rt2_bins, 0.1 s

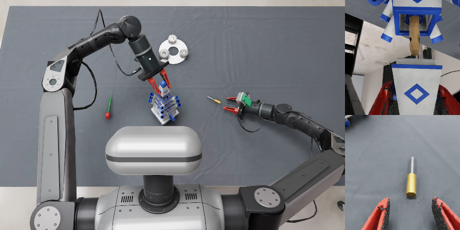R 434 -291 31, 38 82 -43, 91 -42 0, 39. L 407 -10 279, -58 -43 -69, 60 -80 0, 34. Camera 30 -19 1142, 31 -2 -95, -3 -100 1

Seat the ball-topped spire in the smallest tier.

0 128 128 128 128 128 128 155 128 128 127 128 128 128 255
